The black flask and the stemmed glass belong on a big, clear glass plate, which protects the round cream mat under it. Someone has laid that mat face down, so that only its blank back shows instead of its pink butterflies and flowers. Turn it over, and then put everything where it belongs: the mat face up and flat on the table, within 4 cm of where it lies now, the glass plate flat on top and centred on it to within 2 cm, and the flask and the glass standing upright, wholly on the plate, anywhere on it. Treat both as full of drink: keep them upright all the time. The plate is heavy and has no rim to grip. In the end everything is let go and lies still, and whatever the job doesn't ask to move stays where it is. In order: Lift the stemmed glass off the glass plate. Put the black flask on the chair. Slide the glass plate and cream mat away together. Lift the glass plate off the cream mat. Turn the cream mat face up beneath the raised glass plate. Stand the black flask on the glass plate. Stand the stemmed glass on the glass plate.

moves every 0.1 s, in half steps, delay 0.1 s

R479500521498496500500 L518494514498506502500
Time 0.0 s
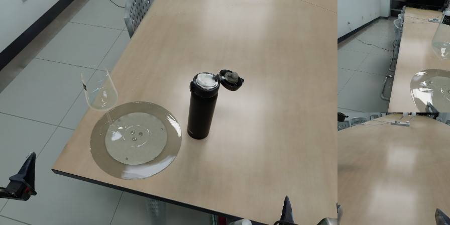C552 R570613287514509599599495486088 L420611312514505599599494487087

R458502545498492500500 L539490529496510503500
R469488537504494501500 L532478524502508502500
R471476539510496503500 L530464528506508501500
R459482549507492503500 L539468535503510504500
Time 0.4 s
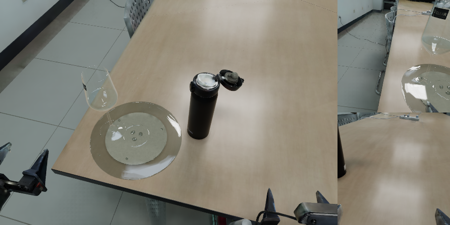C552 R563616293509514599599494492088 L426611316520511597598495481087

R450480558505490503500 L550468539503512504500
R469470539509496505500 L532472526506508501500
R469476539509496505500 L530474526504508501500
R459488549503492504500 L541474532500512502500
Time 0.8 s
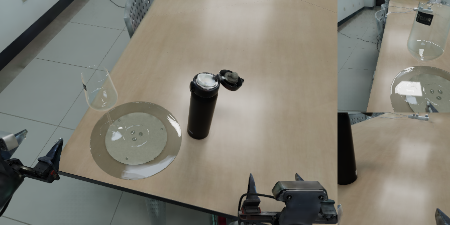C552 R555616302503516599600494498088 L434609321526513596597497474087

R448488558503490504500 L552472539501514504500
R465484537505494503500 L536478525502510502500
R467486537505494503500 L536478525502510502500
R459490549503492504500 L545476532500514502500
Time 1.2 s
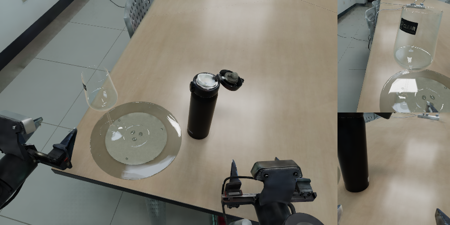C552 R547616310498517598600494503088 L441606327532516594595498468087

R448490556501488504500 L554474539499516504500
R467490535503492504500 L536480525500512502500
R465492535501492504500 L529486518500510502500
R456494543499492504500 L529488518500510502500
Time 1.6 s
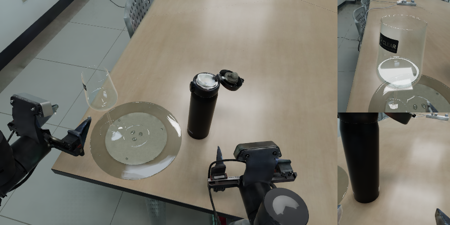C552 R540616319493518598600495508088 L449604333538518591592499461087

R452494545499490504500 L531486520500510502500
R463500536498490502500 L527488516500508502500
R470500529498492502500 L516492510
R473498524498494502500 L507494503
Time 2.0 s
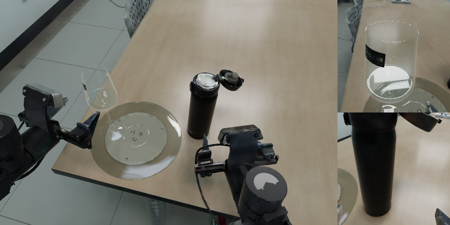C552 R532616327487519597599496514088 L453602337542520589591500457087

R479498519 L504494499
R482500515500496502500 L504494499
R486500512500496502500 L502494500
R486496512 L502494500
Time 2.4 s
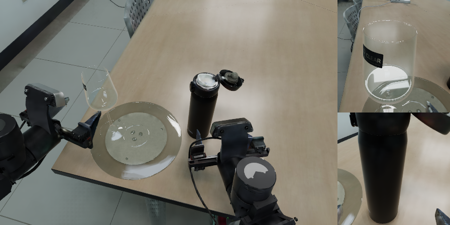C552 R530617330486520597599497515088 L454603337542520589590500457087

R484492513501496504500 L502494500
R486494512 L502494500
R487496510500496502500
R491498505
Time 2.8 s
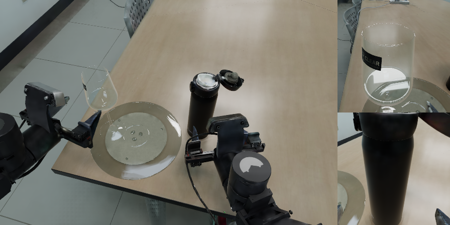C552 R528616333484520597599498517088 L454602337543519588590500457087

R494498501
R496498501
R496498501
R496496501
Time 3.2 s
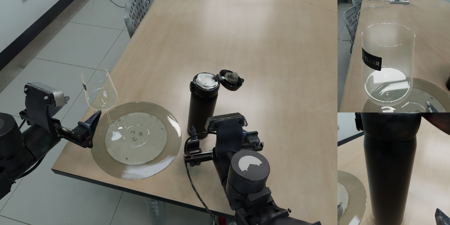C552 R527616333483520596598498517088 L454602337543519588590500457087

R498496500
hold
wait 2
R495502521 L508502515
R490504544 L517504532
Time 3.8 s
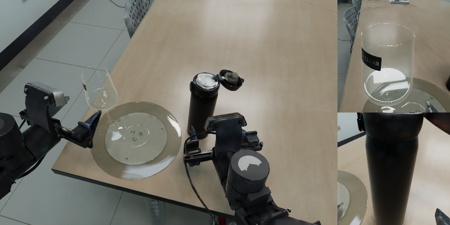C552 R526616334483520596598498518088 L454602337543519588590500456087

R488508558 L522504543
R489508562 L525502547
R490510558 L525500545
R490512554 L522500541
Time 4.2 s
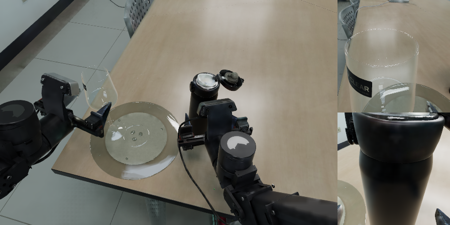C552 R523617346482519596598498519088 L460603346543520588590500456087

R494510539 L515498530
R498508525 L507498521
R501504510498500498461 L502498512502498500467
R503504504498500498461 L499498506500498500467
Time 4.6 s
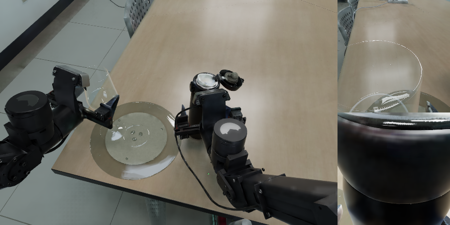C552 R522618351482520596598499519081 L462603350544520588590500456081

R502504500500500498475 L498498502500498500479
R502504500500500498484 L498500502500500500483
R502502500500500498484 L498500502500500498483
R502502500500500500484 L500500500500500498483
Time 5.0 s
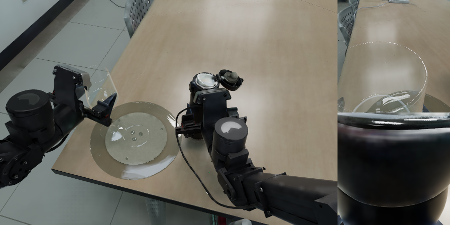C552 R522618352482520596598499518066 L462603350543520588590500456071

R502488500 L502486500
R500474500 L500472500
R500446500 L500444500
R500418502 L500416502
R501424504508500503490 L500432502506500497490
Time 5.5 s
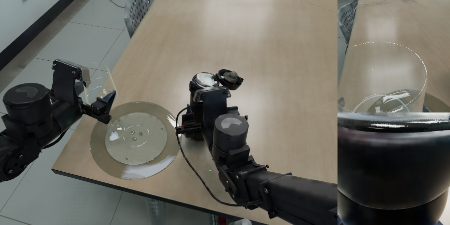C552 R523618351482526595598498519066 L462599350543523587590500456071

R499432508515502504490 L498468500
R499446508515502506490 L498494500
R499450508515502506490 L500490500
R497444510517500506490 L500486500506500497490
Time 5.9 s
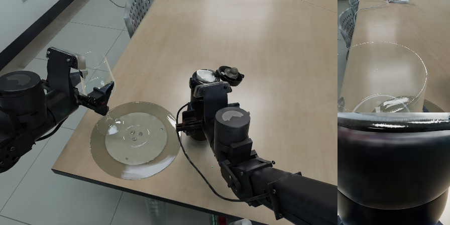C552 R523616350483529594598497519066 L462594350543522587590500456071

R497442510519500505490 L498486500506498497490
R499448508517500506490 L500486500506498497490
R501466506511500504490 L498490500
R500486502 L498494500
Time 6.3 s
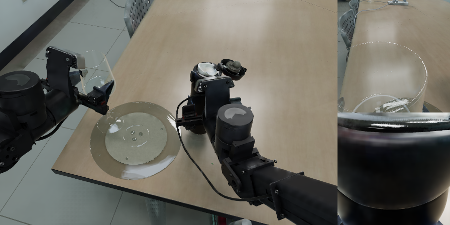C552 R522605352482517597598499519066 L462593350543520588590500456071

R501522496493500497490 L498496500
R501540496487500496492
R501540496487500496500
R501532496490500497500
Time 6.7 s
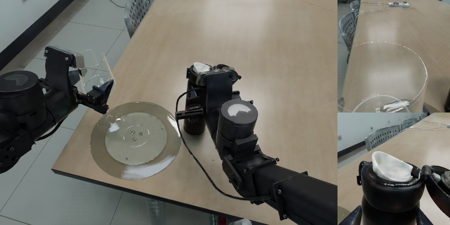C552 R522604352482517597598498519051 L462592350543520588590500456071

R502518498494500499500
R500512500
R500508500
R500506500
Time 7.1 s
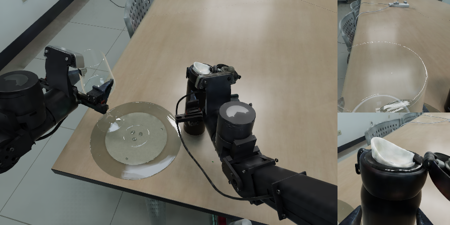C552 R522607352481520596598498519051 L462592351543520588590500456071

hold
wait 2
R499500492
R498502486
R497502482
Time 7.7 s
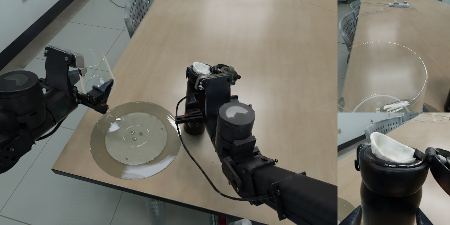C552 R522609351481522596598498519051 L462592350543520588590500456071

R495492482
R495490482
R495490482
R495494479
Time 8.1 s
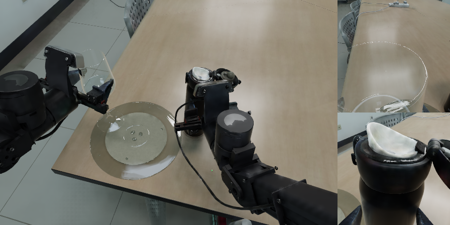C552 R521610348482523596598498519051 L462592350543520588590500456071

R496498474
R500504476505502503518
R503506479507502503518
R504502485507500503510
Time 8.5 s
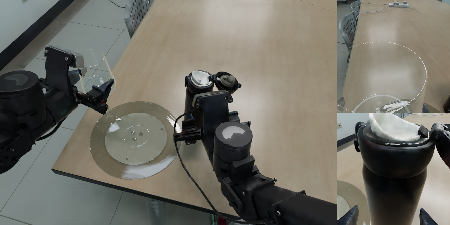C552 R521613343482523596598497519062 L462592350543520588590500456071

R503498490507500503500
R501498490504500501520
R501496490504500501520
R501498490504500501512
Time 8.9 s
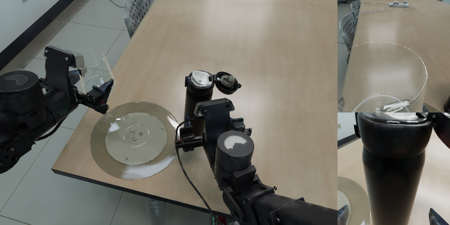C552 R522616340482523596598498519081 L462592350543520588590500456071

R503496490507500503500
R503494492507500503500
R499490496
R498488498
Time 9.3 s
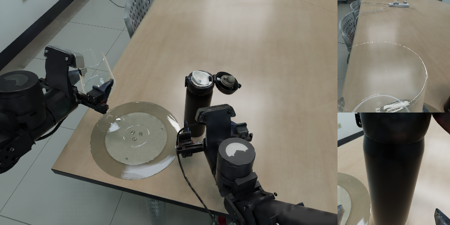C552 R523617339482522596598498519087 L462592350543520588590500456071

R498488500
R498488500
R500488500
R500488500
R500490500
R500494500
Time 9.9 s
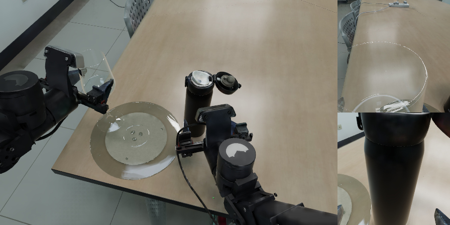C552 R522617339482521596598498519087 L462592350543520588590500456071

hold
hold
hold
R494504517500512500500
R490510532500522500500
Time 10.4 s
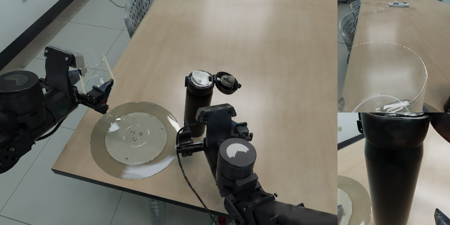C552 R522616339483520596598498518087 L462592350543520588590500456071

R493514548500524500500
R498514553498522500500
R500512553498518498500
R499514547498514498500
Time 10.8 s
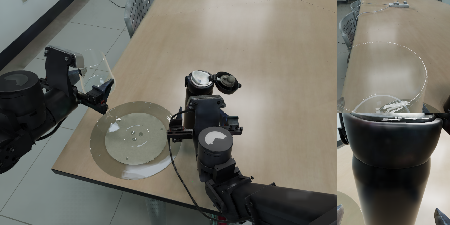C552 R520617348496519598600498504087 L462592350543520588590500456071

R501514534496508499500
R501512522
R502508512498500498462
R503510506498500498462
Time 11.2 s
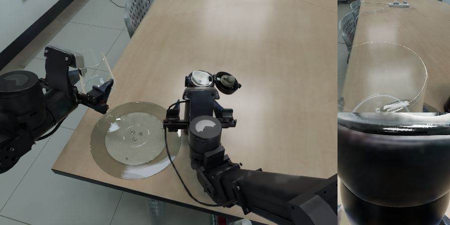C552 R519618354500519598600498500080 L462592350543520588590500456071

R503508504498500498476
R500508502498500498484
R500508502498500498484
R500508502498500498484
R500494502
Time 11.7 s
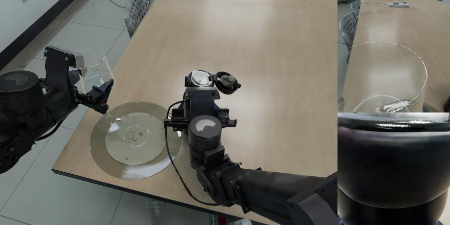C552 R520618354501519598600498499066 L462592350543520588590500456071

R500478500
R500450500
R500422500
R500428502507500503490
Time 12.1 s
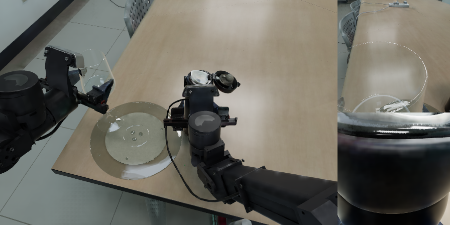C552 R520618353501525597600496500066 L462592350543520588590500456071

R501436506513500506490
R499446508515500506490
R499450508515502506490
R499446508517502508490
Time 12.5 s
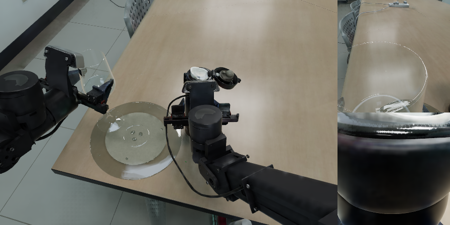C552 R520616353500528596600495501066 L462592350543520588590500456071

R499444508517502508490
R501452506515502506490
R501466504511502504490
R500486502
